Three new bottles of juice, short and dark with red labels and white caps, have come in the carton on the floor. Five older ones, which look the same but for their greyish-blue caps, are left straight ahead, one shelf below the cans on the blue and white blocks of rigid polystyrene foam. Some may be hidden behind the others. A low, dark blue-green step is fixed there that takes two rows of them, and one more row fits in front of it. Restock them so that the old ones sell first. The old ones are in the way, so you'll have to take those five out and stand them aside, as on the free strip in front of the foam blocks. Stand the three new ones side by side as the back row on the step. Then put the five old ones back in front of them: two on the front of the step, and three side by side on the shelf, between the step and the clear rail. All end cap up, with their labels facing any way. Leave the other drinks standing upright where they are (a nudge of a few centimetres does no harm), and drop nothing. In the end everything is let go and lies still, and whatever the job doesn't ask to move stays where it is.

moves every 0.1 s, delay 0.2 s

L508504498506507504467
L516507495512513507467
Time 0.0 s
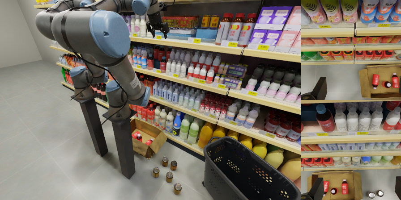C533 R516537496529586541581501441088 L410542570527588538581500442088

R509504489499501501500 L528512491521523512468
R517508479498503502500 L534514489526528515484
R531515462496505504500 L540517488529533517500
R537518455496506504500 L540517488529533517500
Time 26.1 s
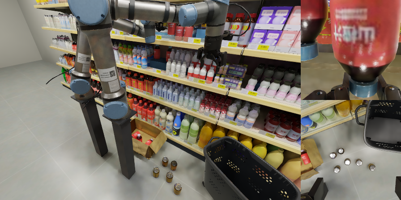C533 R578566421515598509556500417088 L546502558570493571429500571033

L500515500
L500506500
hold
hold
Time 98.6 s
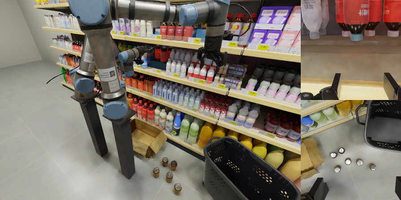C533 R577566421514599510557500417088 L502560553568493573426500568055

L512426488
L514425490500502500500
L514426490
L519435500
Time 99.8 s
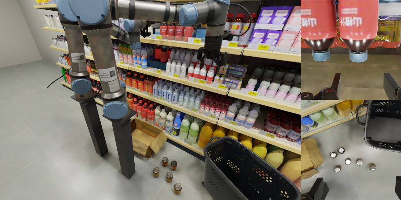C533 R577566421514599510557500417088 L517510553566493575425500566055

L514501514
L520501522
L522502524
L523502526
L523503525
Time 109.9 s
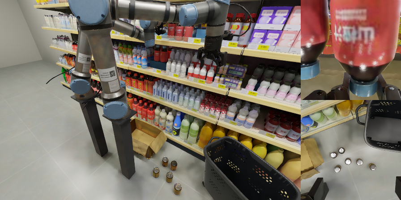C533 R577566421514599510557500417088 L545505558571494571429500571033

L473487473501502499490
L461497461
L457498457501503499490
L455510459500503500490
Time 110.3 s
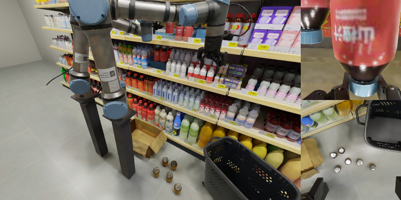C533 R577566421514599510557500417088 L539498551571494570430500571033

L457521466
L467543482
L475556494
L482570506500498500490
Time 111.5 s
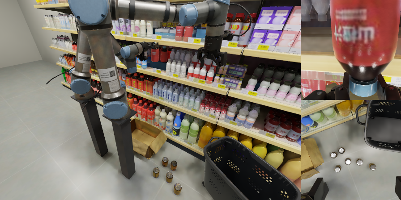C533 R577566421514599510557500417088 L511554543571493570430500571033

L521534534
L534513539
L536507538
L537499537
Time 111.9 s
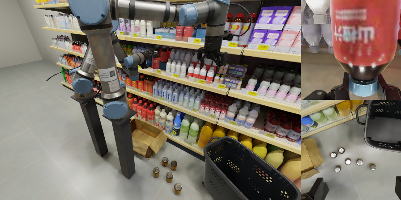C533 R577566421514599510557500417088 L516571553571493570429500571033

L536501536
L526508527
L517516518
L506526507
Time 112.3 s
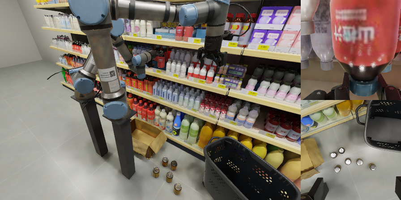C533 R577566421514599510557500417088 L529572566571493570429500571033

L502529503
L499530500
L499526501
L500515501
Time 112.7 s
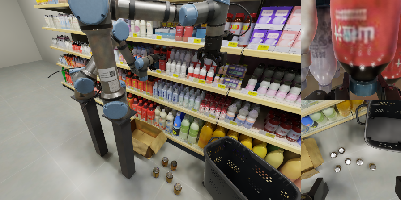C533 R577566421514599510557500417088 L532581569571493570429500571033

L500506501
hold
hold
L500501500500500500521
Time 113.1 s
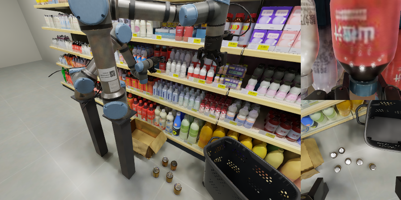C533 R577566421514599510557500417088 L532586569571493570429500571033

L500501500500500500521
L490501490500500500521
L479500480500500500515
L466499466
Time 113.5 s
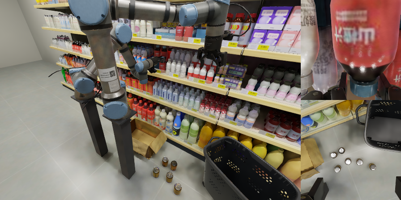C533 R577566421514599510557500417088 L532587569571493570429500571046

L461497461
L460493456
L462489457
L476473461
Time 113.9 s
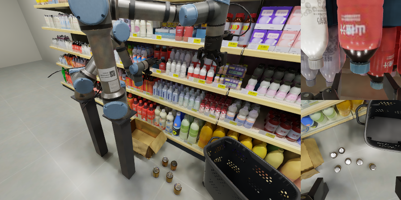C533 R577566421514599510557500417088 L520587557571494571429500571054

L488461466
L507444473500502500500
L516439478
L522433482500503499500
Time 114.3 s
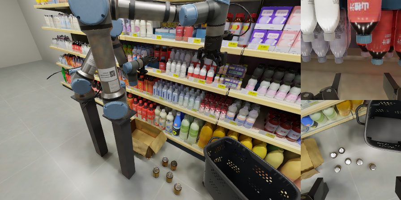C533 R577566421514599510557500417088 L512577544571494570429500571054

L522433482501503499500
L522433483501503499500
L523433482500503500500
L522434482500503500500
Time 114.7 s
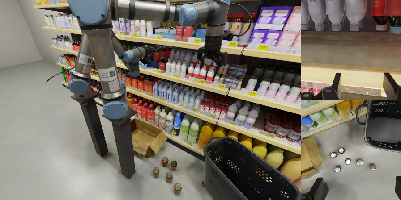C533 R577566421514599510557500417088 L520554537573493568432500573054

L522432482500503500500
L523433484501503499500
L524433484
L529445495
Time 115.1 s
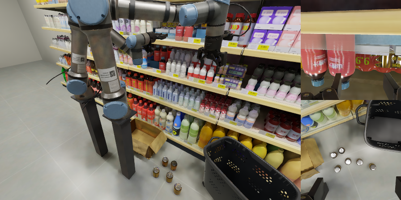C533 R577566421514599510557500417088 L528530531576494565435500576054

L533456505500499500500
L531476515500497500500
L524488516500496500500
L513498509
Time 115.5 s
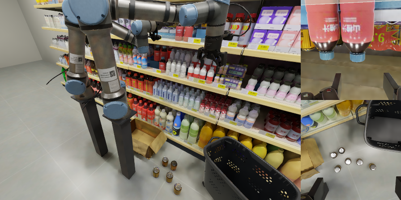C533 R577566421514599510557500417088 L539511530576493565435500576054

L505499503
hold
hold
hold
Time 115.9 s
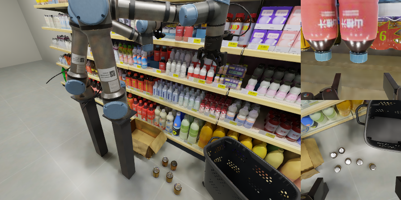C533 R577566421514599510557500417088 L544510533574493567433500574054

L508500507
L516500514
L524500521
L525501522
L526501524
L525501524
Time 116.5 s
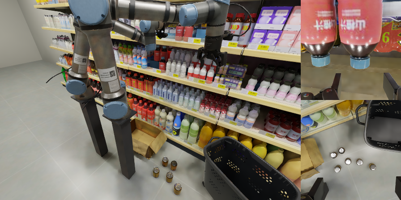C533 R577566421514599510557500417088 L550510538574493567433500574054

L522500520
L518501516
L510500509
L504501504
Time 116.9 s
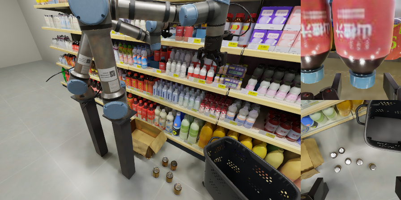C533 R577566421514599510557500417088 L559510546574493567433500574054

hold
hold
L500500501500500500460
L500499501500500500460
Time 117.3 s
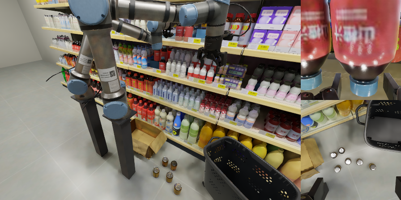C533 R577566421514599510557500417088 L560510548574493567433500574054

L500499501500500500460
L500499500500500500463
L499486500500500500467
L499472500500500500467
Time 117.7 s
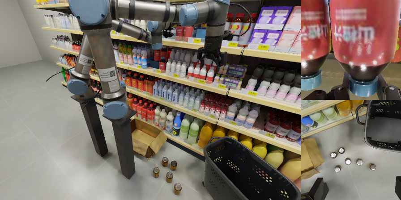C533 R577566421514599510557500417088 L560510548574493567433500574033

L497461498500500500468
L495461496
L482475484500501499490
L471486473500502499490
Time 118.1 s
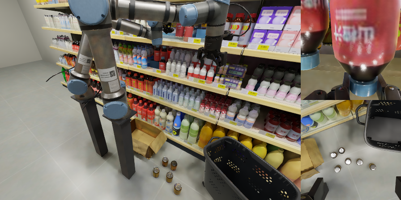C533 R577566421514599510557500417088 L560502548574494567433499574033

L458495462500503499490
L454496459500503500490
L450507462
L448515469
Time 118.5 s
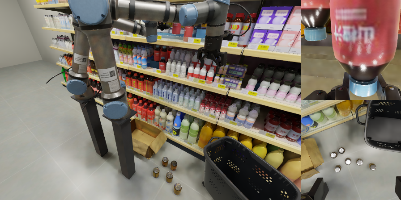C533 R577566421514599510557500417088 L550497538576494565435500576033

L452534489
L456546504500498499490
L462557519500497499490
L464559522500496499490
